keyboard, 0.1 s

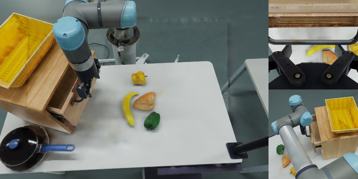R -173 619 343, 0 100 0, 27 0 96, 88. Camera 887, -1 88 47, 100 1 0

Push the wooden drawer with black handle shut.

> a5 w1
